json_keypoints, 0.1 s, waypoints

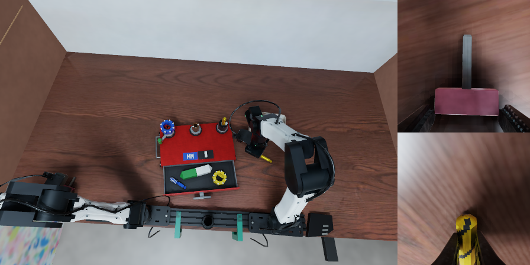R 290 -187 19, -8 -14 -99, 87 -49 0, 13. L 67 581 19, 44 -9 -89, -22 -97 -1, 46. Camera -15 52 931, 38 1 -92, 7 -100 1
{"right": {"points": [299.7, -170.6, 137.4, 275.8, -179.1, 18.9, 304.8, -195.4, 18.9]}, "left": {"points": [14.3, 591.7, 126.4, 59.9, 548.9, 18.9, 74.7, 612.8, 19.7]}}

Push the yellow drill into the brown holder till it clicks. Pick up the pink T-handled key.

{"right": {"points": [308.6, -167.7, 154.5, 290.5, -179.5, 36.1, 308.0, -189.3, 36.0]}, "left": {"points": [14.7, 601.4, 143.2, 64.8, 579.3, 36.0, 69.5, 599.1, 36.0]}}
